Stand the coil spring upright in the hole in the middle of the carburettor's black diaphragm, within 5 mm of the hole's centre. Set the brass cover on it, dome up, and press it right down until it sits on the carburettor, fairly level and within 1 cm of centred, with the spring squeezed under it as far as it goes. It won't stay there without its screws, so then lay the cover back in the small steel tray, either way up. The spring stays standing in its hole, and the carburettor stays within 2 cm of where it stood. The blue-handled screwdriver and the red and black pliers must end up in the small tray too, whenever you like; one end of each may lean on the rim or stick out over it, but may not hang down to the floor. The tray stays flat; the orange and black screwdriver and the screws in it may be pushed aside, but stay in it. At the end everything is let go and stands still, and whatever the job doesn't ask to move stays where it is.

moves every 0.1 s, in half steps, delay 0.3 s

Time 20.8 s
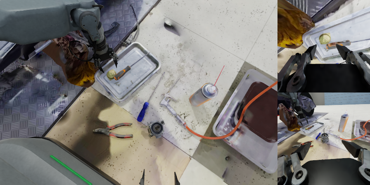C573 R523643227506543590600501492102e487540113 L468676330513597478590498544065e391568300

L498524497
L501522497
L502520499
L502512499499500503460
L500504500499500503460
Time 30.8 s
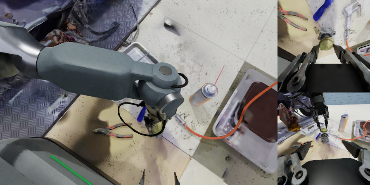C573 R523643227506543590600501492102e487540113 L522653260511597478590500544046e426570292

L492496546499494498490
L489512555499494498490
L482522576500490500490
L490514546500494500490
L491512545500494500490
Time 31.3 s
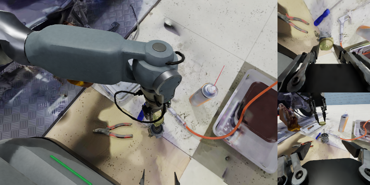C573 R523643227506543590600501492102e487540113 L520646271513597478587499550046e422568297

L489516555500494500490
L482524576501490502490
L489514548500492500490e489506497
L491512545500494500490e490506494
L486516552498494501490
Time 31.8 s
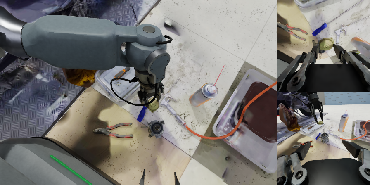C573 R523643227506543590600501492102e487540113 L516651284514597479584500555046e417568299

L482522571500490500490
L488514551500492500490
L489514548500494500490
L491514556500494500490
L484520575500490500490
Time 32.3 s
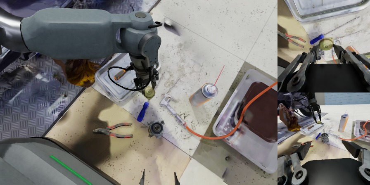C573 R523643227506543590600501492102e487540113 L513656298515597480580500560046e415568300

L487512549500494500490e499504494
L486518548500494500490e502508492
L492524549499492498490
L483532566500490500490
L488518542500494500490
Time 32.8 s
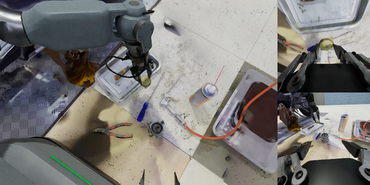C573 R523643227506543590600501492102e487540113 L510659311516597481578499563046e414567301

L493526536500494500490
L496542540500492500490
L486554552499490503490
L487532533498494501490e523504489
L492530526500494500490e522504487
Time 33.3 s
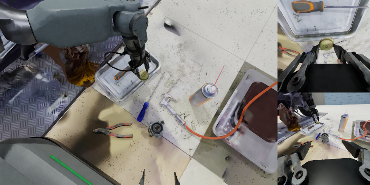C573 R523643227506543590600501492102e487540113 L508667322518597482574499567046e417567300

L499536519499494498490
L492538518498494501490
L492528521498494501490
L495516515
L500516507
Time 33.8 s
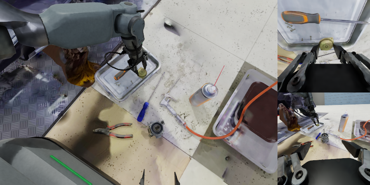C573 R523643227506543590600501492102e487540113 L506677329518597483571499570046e424567298

L502516503
L501516502
L499512503
L499512503
L501512502
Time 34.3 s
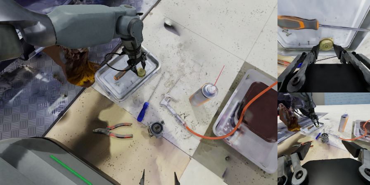C573 R523643227506543590600501492102e487540113 L505682331519597483570500572046e429565297

L501514502
L499508503
L499502503501500502515
L499500503501500502515
L501500502500500500513
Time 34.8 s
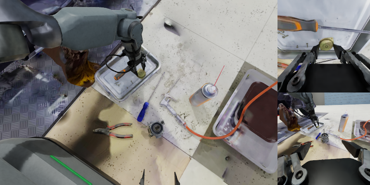C573 R523643227506543590600501492102e487540113 L506685331519597482569500572046e433564296

L501498502500500500505
hold
hold
hold
hold
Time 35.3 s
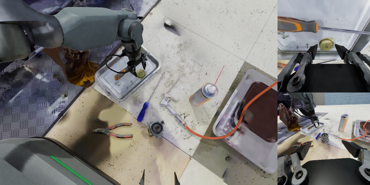C573 R523643227506543590600501492102e487540113 L505685331518597483569500572059e433564297

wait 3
L500476500
L500452500
L507442489511514498500
L514446476518528499500
L516450460521534499500
L513452462522534501500
L509460460520534502500
L509468455520534502500
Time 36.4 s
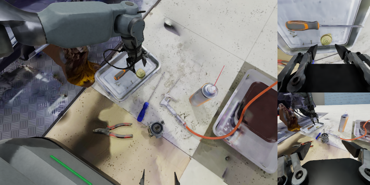C573 R523643227506543590600501492102e487540113 L505674330515598489577495564059e421567299

L507478452522534501496
L505488449521534504500
L505498441521534504495
L507504438520532502500
L505510434520532502500
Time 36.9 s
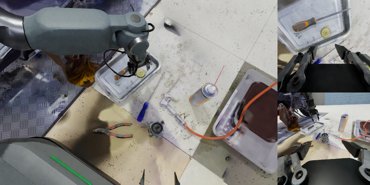C573 R523643227506543590600501492102e487540113 L506666322511599506592488538058e414567300

L505512437521532504500e506500499
L505512434521534504500e512500497
L509510437521534504500
L507512438521532504495
L505514434519534505495
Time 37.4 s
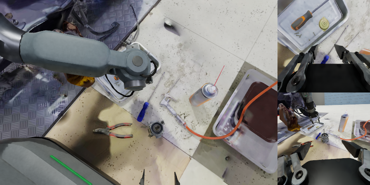C573 R523643227506543590600501492102e487540113 L507667309511597522599487508054e413569299

L503514433519534505495
L502512441518530503500
L501510455511520503500
L500508465508516502500
L503504473510514501500
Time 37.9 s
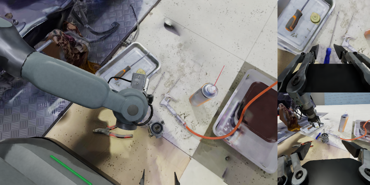C573 R523643227506543590600501492102e487540113 L509669296517591537597491477049e417570297

L502506468508514502500
L502506471506512503500
L499506479505510501500
L502506483505508501500e498512485
L501506481505508501500e497512483
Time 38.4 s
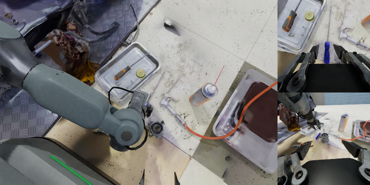C573 R523643227506543590600501492102e487540113 L510670289521588542593495464049e420571294

L499506479504508502500
L500504484504508502500
L499504491
L500504496
hold
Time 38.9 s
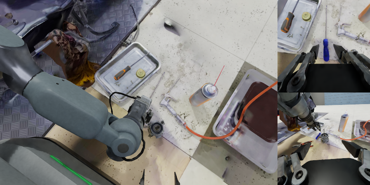C573 R523643227506543590600501492102e487540113 L510671285523586545590498457049e421572292

hold
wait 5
L506514510
L512528521
L511538531
L510542533
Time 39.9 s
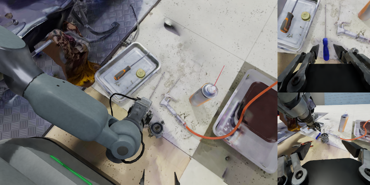C573 R523643227506543590600501492102e487540113 L511672284524586545589499455049e421573291

L505540525e496516477
L499536514e492518475
L497534502
L499530503
L499516505500500500460
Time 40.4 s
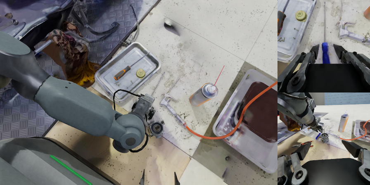C573 R523643227506543590600501492102e487540113 L514681290524586545589499455049e423574288

L498506504500500500460
L499500503500500500463
L499500503500500500476
L499500503500500500476
L499500503500500500476
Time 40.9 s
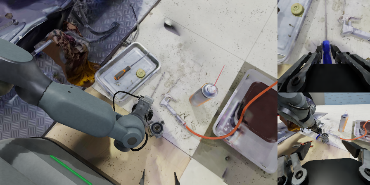C573 R523643227506543590600501492102e487540113 L514685290524586545589499455025e423576285

L498474504
L498448504
L505434501e475498517
L511432498e477500511
L506460494
L505484497
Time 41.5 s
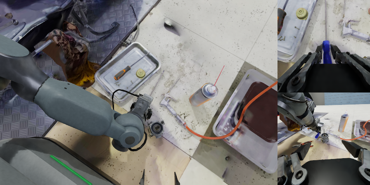C573 R523643227506543590600501492102e487540113 L512680290523586545589500454025e422575287

L502496503
L500496504
L500496504
L502496503
L502496503
L502496503
L502496503
L502496503
L502498503
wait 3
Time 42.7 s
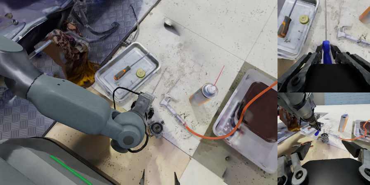C573 R523643227506543590600501492102e487540113 L513673290524586544589499455026e418575289

L485496523502504499490
L471492542503510498490
L457492558505514497490
L459490552505516497490
L457488553503514498490e430482532
L474492531501510497490e453492514
L473498532501508497490
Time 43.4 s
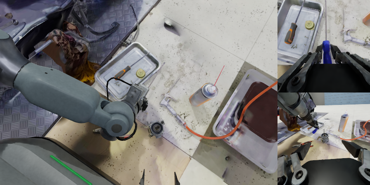C573 R523643227506543590600501492102e487540113 L507672299528585545586499448026e410572295

L468500537502514496490
L452502561505516497490
L468502540504510500490
L477516525503508501490
L486530515501512497490e479502496
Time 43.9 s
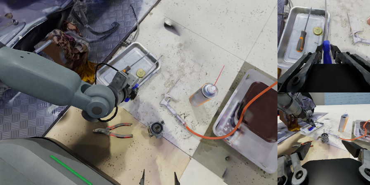C573 R523643227506543590600501492102e487540113 L499671311536583544579498439026e397568301

L472538528503510501490e476502495
L472534523501504502490
L487526513502504499490
L490526506
L488526503
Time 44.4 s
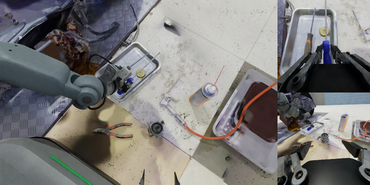C573 R523643227506543590600501492102e487540113 L494675318541581542573499432026e390565304

L493518500
L498514497
L500518496
L499520494
L498518497
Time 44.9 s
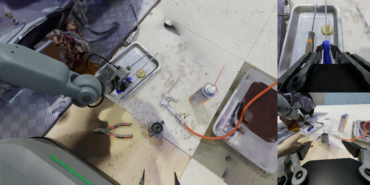C573 R523643227506543590600501492102e487540113 L492680321542580542573499431026e390566303

L497512495498502501514
L498506497500502500513
L498504497500500500511
L496504498
L495504496
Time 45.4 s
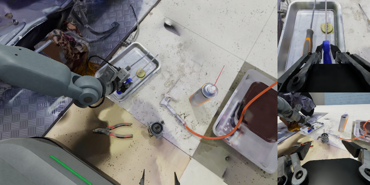C573 R523643227506543590600501492102e487540113 L492683320542580542572499431030e391567302

L497504495
L497504495
L497504495
L497504495
L497504495
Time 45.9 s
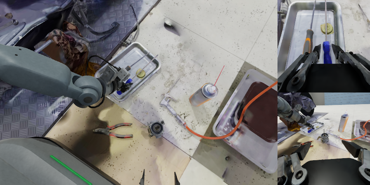C573 R523643227506543590600501492102e487540113 L492682320542580542572499431037e391567302

L498504497
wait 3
L499480498
L499456498
L494434474499514503500
L488424449497528506500
L482440434497530506500
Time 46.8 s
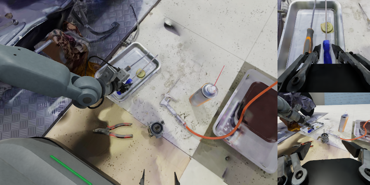C573 R523643227506543590600501492102e487540113 L491681320541581542572499431037e390566303

L484458433498528504500e459478510
L482474438496524505500e466486501
L478486439496522505505
L479492436498524504505
L473500430497524506500
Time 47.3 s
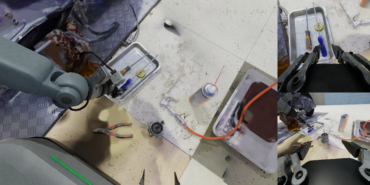C573 R523643227506543590600501492102e487540113 L487668307544584531556501417037e381558308

L472500433497524506500
L476500431497524506500
L473502435497524506500e484500493
L475500434496524505505e483502491
L471502431496522505505
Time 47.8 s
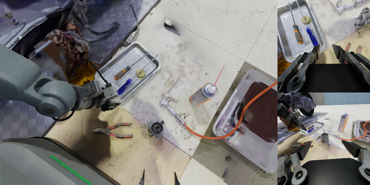C573 R523643227506543590600501492102e487540113 L481668291545587520538501407041e377556308

L473500430499522505500
L472502433497522506500
L478502443496520505500
L485500455498516504500
L489498465499512503500
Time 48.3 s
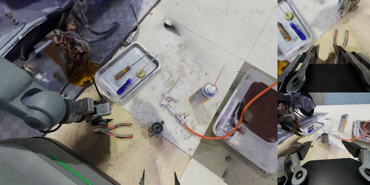C573 R523643227506543590600501492102e487540113 L474669274543590509518501402045e375556308

L492498470499510503500
L493498476500508500500
L497496483500508500500
L495498484498506501500e517492513
L496498486500506500500e521492516
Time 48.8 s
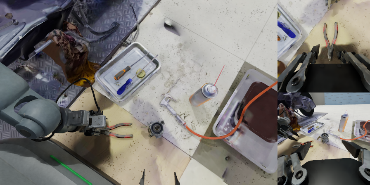C573 R523643227506543590600501492102e487540113 L470669264541591502506500400045e376556308

L497498488501506502500
L495500487499506503500
L499498491
L500498496
L502496499
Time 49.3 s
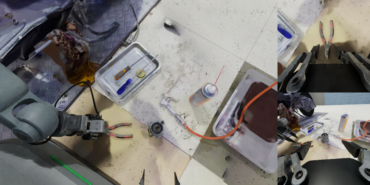C573 R523643227506543590600501492102e487540113 L469669260540592500501499400045e379555310

L502498499
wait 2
L492520498
L482544497
L472560496
L472560496
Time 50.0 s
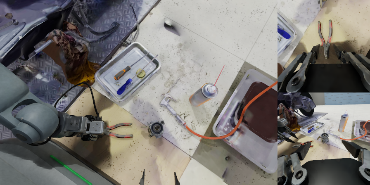C573 R523643227506543590600501492102e487540113 L469670259540592499500499400045e379555310

L481548499
L488538500
L497532502
L498530501
L497518502500500500460
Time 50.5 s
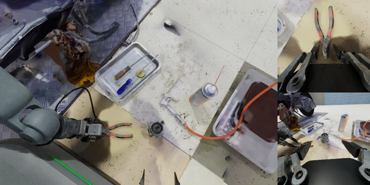C573 R523643227506543590600501492102e487540113 L464682258540592499500499400045e380559307

L498508501500500500460
L498502501500500500465
L498502501500500500474
L498502501500500500474
L498502501500500500474
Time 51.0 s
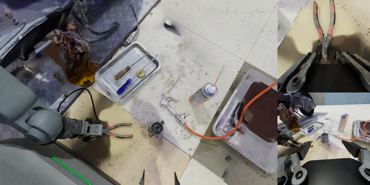C573 R523643227506543590600501492102e487540113 L464686258540592499500499400027e381560306

L498476501
L498450501
L504434500e468478509
L511432498e470480508
L512456500
L508480498
L505494501
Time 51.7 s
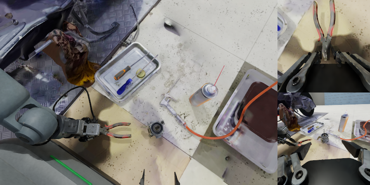C573 R523643227506543590600501492102e487540113 L462678258539592499500499400027e378558307

L505496504
L505496504
L504496502
L504496502
L504496502
L504496502
L504496502
L504496502
L504498502
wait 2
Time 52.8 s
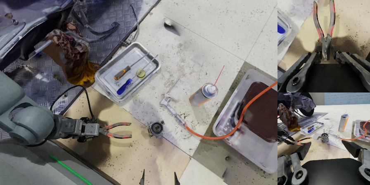C573 R523643227506543590600501492102e487540113 L463674258539592498500498400027e375556308

hold
L494490522500496500490
L486478543500490500490
L484472563502486499490
L489470564502486499490
L490472566500486500490
L497482541500492500490
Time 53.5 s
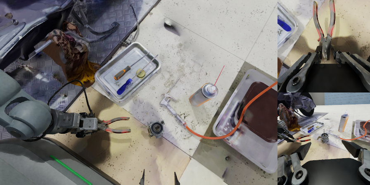C573 R523643227506543590600501492102e487540113 L461672264539592501505499400027e372553309

L500484544500492500490
L500484556499488498490
L500480579502484499490
L501488553502490499490
L507492552502490499490
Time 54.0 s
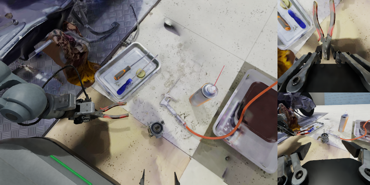C573 R523643227506543590600501492102e487540113 L459666277539592504515498401027e366546311

L508496560500486500490
L511494582502484499490
L508496558502490499490
L513500553501490502490
L517502560498488501490
